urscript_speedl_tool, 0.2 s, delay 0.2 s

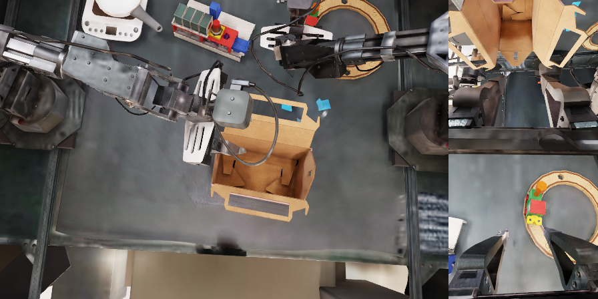R 186 842 456, 24 74 63, 97 -16 -19, 48. L 39 649 159, 71 69 -14, 20 0 98, 49. Camera 928, 1 98 20, 100 -1 0

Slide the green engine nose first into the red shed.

speedl(in_tool([-0.004, 0.013, 0.017, -0.01, 0.07, 0.09]), a=5) # right
rq_move(74) # right
speedl(in_tool([0.000, 0.000, 0.000, 0.00, 0.00, 0.00]), a=5) # left
rq_move(70) # left
